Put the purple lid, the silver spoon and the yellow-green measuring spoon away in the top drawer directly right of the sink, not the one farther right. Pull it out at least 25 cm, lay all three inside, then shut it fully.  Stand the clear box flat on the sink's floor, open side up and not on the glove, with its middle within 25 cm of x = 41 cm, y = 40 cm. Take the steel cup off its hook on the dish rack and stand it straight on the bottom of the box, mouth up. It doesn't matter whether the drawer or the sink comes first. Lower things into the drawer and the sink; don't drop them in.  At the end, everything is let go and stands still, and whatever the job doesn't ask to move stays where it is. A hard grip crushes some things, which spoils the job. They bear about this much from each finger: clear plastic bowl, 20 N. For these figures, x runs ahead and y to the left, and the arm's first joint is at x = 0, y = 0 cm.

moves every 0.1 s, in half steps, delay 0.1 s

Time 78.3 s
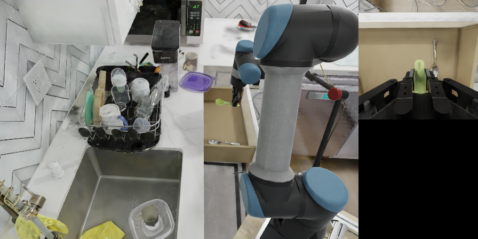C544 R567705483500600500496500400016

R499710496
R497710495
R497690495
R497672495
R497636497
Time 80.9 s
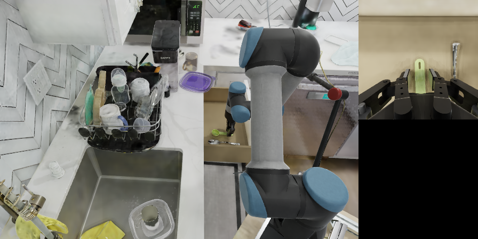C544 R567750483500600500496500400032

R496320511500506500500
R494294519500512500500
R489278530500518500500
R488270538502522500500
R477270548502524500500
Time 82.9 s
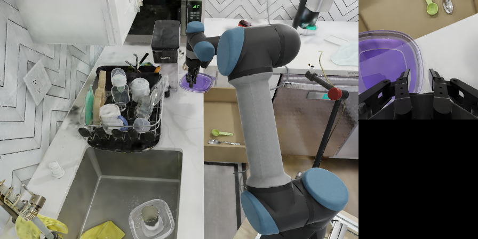C544 R516694513500600500458500409032

R496504501
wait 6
R500506498500498500500
R501512496500496500500
R501518494500494500500
R501524494500494500500
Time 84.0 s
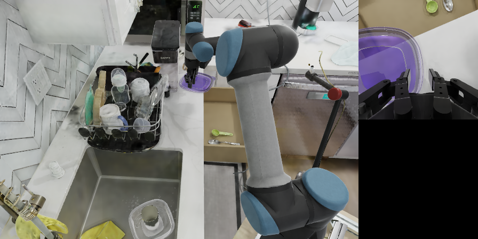C544 R516695513500600500458500409032

R501528494
R501530494
R501532496
R501532496
R501526496
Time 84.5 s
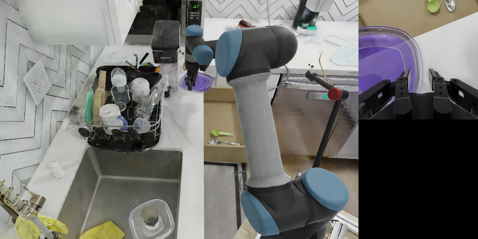C544 R516698512500600500459500409032

R501518496
R501512496
R501508496
R500506498
hold
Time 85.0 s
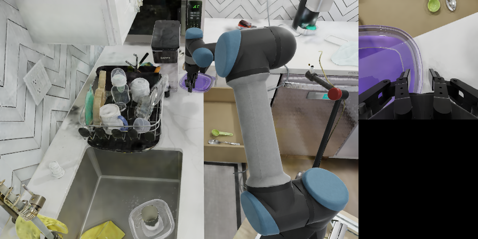C544 R516701512500600500460500408032

hold
hold
hold
hold
R500498500500500500468
R500498500500500500468
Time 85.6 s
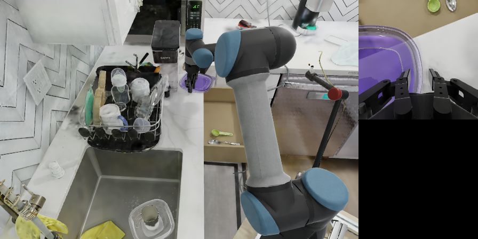C544 R516701512500600500460500408032

R500498500500500500468
hold
R500498500500500500480
R500498500500500500491
R500498500500500500492
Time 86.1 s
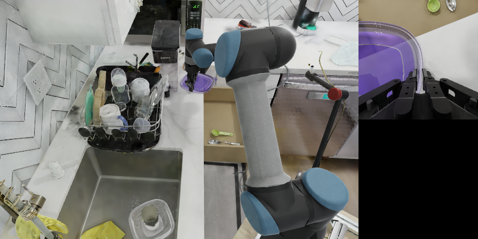C544 R516701512500600500460500408008

R500498500500500500492
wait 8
R506478499500498500492
R513460497500494500492
R537432489500490500492
R561408484500484500492
R604414473500478500492
R640426464502472500492
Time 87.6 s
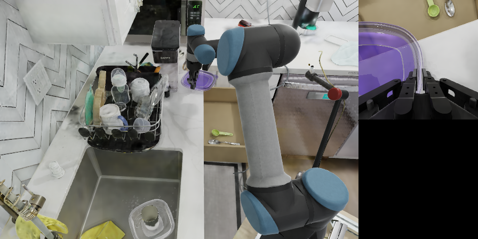C544 R519695511500600499464499407008

R675446455502468500492
R697460450502464500492
R699478448502464500492
R695490449502466500492
R662528459502472500492
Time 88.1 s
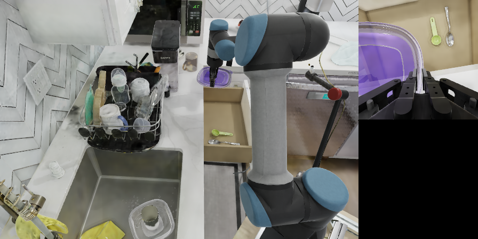C544 R544688504500600499480499402008

R634560467502476500492
R589612478502484500492
R556652487502490500492
R530686494
R515706497
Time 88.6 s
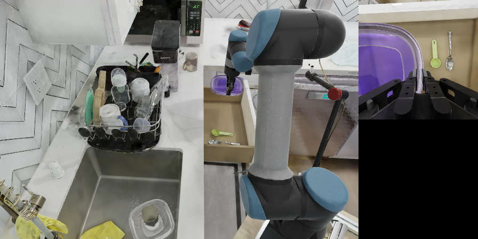C544 R562700499500600500492500400008

R507716497
R502718498
R500702498
R500684498
R500648498
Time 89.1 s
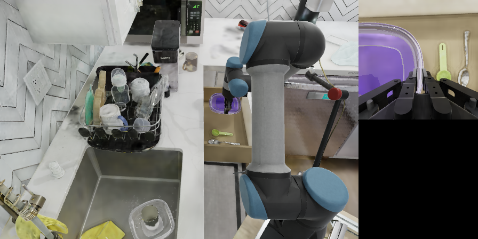C544 R562731499500600500493500400008

R500618500
R500586502
R500566502
R499542504
R501526504
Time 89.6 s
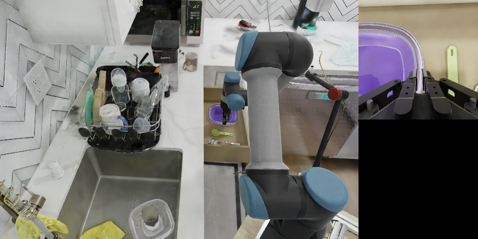C544 R562749499500600500493500400008

R501512504
R501506504
R501502504
R501500506
R501500506
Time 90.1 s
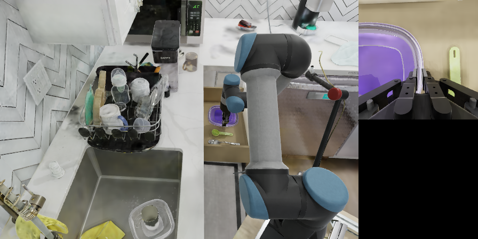C544 R562751499500600500493500400008

R501498504
hold
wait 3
R500500500500500500526
R500500500500500500526
R500498500500500500526
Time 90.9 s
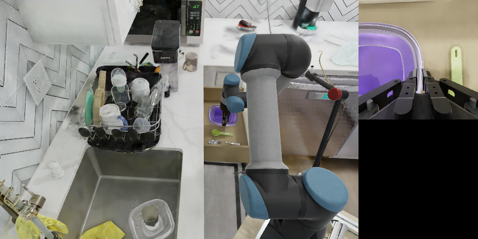C544 R562751499500600500492500400008

R500498500500500500526
R500480500500500500516
R500460500
R505414497
R508374491498500498500
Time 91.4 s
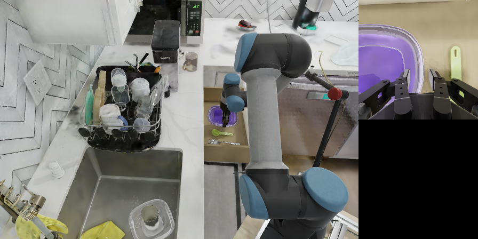C544 R562749499500600500492500400033

R528342475499500494500
R545320461499498487500
R572318440497496483500
R592320423498496479500
R622346416499496475500
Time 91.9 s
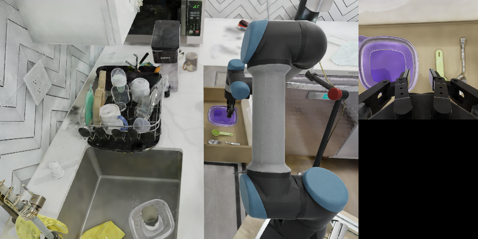C544 R567727496504600500493500400033

R646368410497496475500
R662410420499496477500
R673444428498498479500
R656484441497498483500
R637510453499498487500
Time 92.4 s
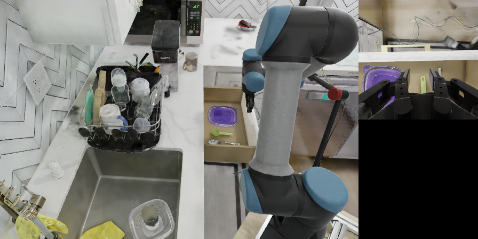C544 R591709483517599499494500400033

R593548467500498492500
R558576478499498494500
R523584487
R500586490
R483564494500500502500
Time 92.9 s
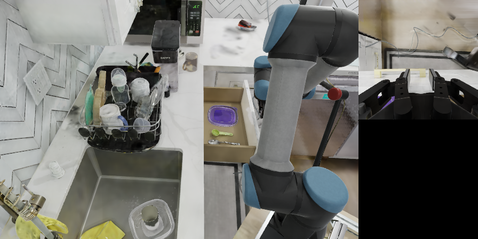C544 R602717480520598499495500400033

R470544496
R460528496499500506500
R454516496498500508500
R433512498499500516500
R414508500499500522500
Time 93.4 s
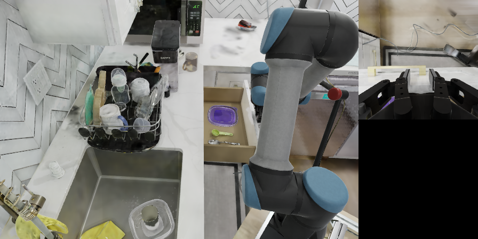C544 R598722480518598499494500400033

R377508502501498535500
R346508504502498547500
R323508505502498558500
R306506508503498564500
R300506509504500570500
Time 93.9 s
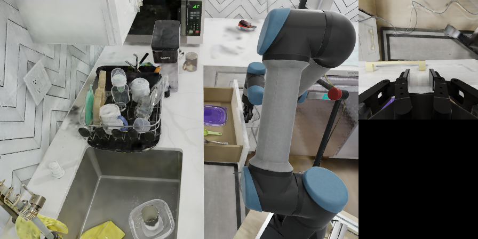C544 R578723481496600500495500400033

R296508508503500574500
R300506509503500574500
R304506508503498574500
R325506506503498564500
R347504506504498558500
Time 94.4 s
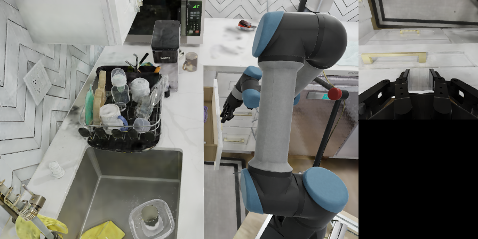C544 R552725482463593502494500400033

R381502503503498542500
R409502503502500531500
R433502500500500518500
R449502499500500510500
R465502499
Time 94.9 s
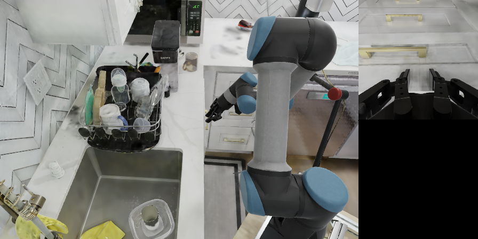C544 R535725483444583503494500400033

R476502499
R484502499
R488502498
R492502498
R492502498
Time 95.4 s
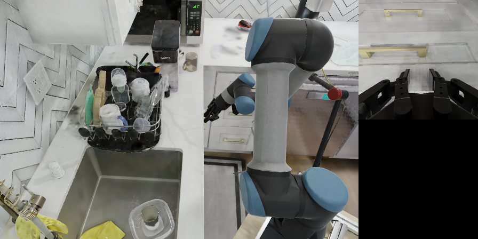C544 R532725483443582503494500400033

R494502499
R494502499
R497500497
hold
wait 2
R517484497501500496540
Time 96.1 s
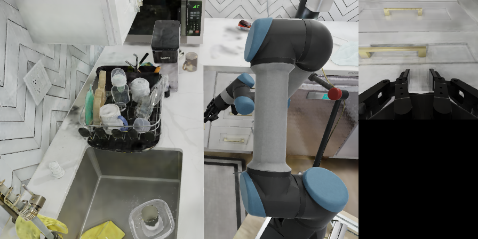C544 R532725483443582503495500400033

R533468497499500494540
R569434494499500485540
R601402495499500477540
R618386494499500475540
R626380492500500473526
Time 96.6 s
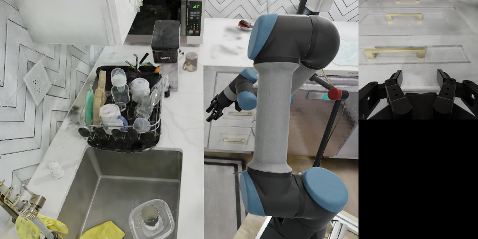C544 R538719483447585502495500400065

R610396493499500477513
R593412493500500482512
R565440493499500485500
R544460495500500492500
R527476498
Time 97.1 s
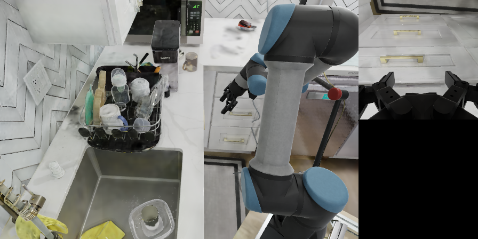C544 R552705482456590502495499400085

R518486500
R514490501
R512492502
R510492502
R506494501
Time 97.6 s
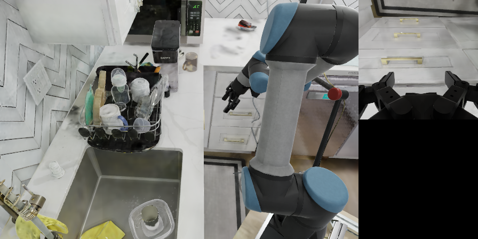C544 R554703482457590501495499400085

R504498501
R500500500
hold
hold
R497502497
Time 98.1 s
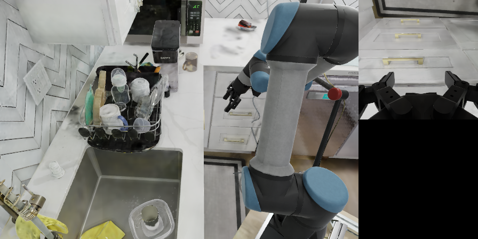C544 R555702482458591502495500400085

R497502497
hold
hold
hold
hold
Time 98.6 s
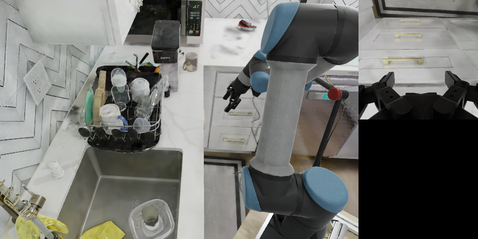C544 R555703482458591502495500400085

hold
hold
hold
hold
hold
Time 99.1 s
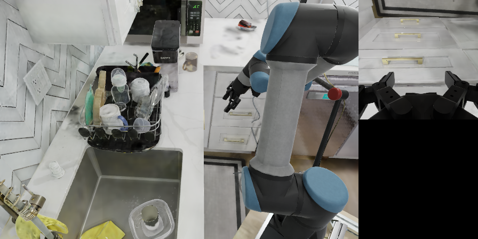C544 R554703482458591502495500400085

done
